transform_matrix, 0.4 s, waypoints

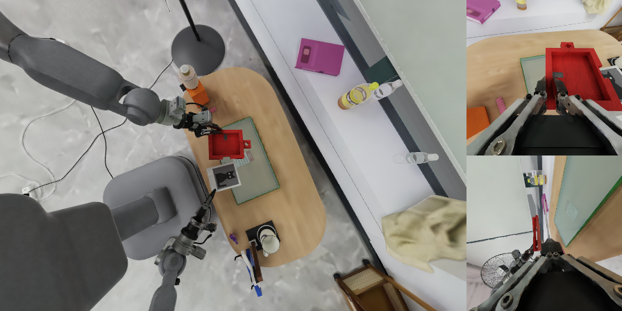R 302 -11 164, 76 61 -21, -17 -12 -98, 3. L 417 205 180, 61 -33 -72, -32 -94 15, 14. Camera 411 54 841, 2 6 -100, 93 -37 0
right matrix: 0.623 -0.169 0.763 0.302 -0.782 -0.120 0.612 -0.011 -0.012 -0.978 -0.207 0.164; gripper: 0.003
left matrix: 0.722 -0.317 0.615 0.417 -0.132 -0.936 -0.326 0.205 0.679 0.154 -0.718 0.180; gripper: 0.014

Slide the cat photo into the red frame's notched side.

right matrix: 0.570 -0.198 0.797 0.314 -0.821 -0.109 0.560 -0.029 -0.025 -0.974 -0.225 0.212; gripper: 0.000
left gripper: 0.000
